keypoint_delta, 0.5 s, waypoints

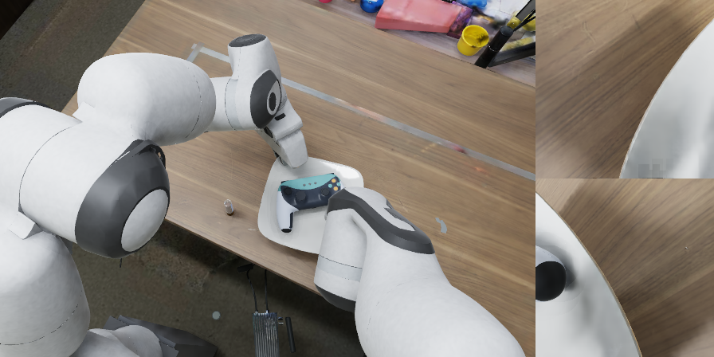R 154 899 193, -25 88 41, 44 48 -76, 15. L 32 899 401, 24 88 -42, 46 -48 -75, 12. Camera 1010, 0 93 36, 100 0 0

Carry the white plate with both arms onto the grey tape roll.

R404498554496507482486493506 L374497532506505517515493497
